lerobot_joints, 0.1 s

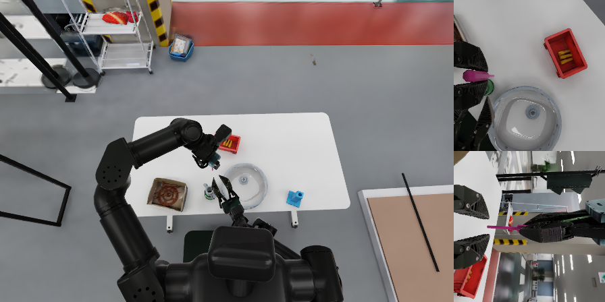R joints 5 -26 52 -115 -6 -2 -30, 392 63 184, 90 44 0, 44 -90 0, 25. L joints -114 30 -109 -91 150 65 46, 438 83 246, 12 -6 -99, -63 -77 -3, 14. Camera 69 41 1227, 41 -2 -91, -2 -100 2
{"right_j1.pos": 5.0, "right_j2.pos": -25.5, "right_j3.pos": 52.2, "right_j4.pos": -114.8, "right_j5.pos": -6.3, "right_j6.pos": -2.4, "right_j7.pos": -29.9, "right_grip.pos": 26, "left_j1.pos": -113.5, "left_j2.pos": 29.9, "left_j3.pos": -108.8, "left_j4.pos": -90.9, "left_j5.pos": 150.4, "left_j6.pos": 65.3, "left_j7.pos": 46.3, "left_grip.pos": 15}

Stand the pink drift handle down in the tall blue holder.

{"right_j1.pos": 3.3, "right_j2.pos": -24.0, "right_j3.pos": 51.9, "right_j4.pos": -113.2, "right_j5.pos": -7.0, "right_j6.pos": -1.6, "right_j7.pos": -29.2, "right_grip.pos": 25, "left_j1.pos": -113.5, "left_j2.pos": 29.9, "left_j3.pos": -108.8, "left_j4.pos": -90.9, "left_j5.pos": 150.4, "left_j6.pos": 65.3, "left_j7.pos": 46.3, "left_grip.pos": 0}
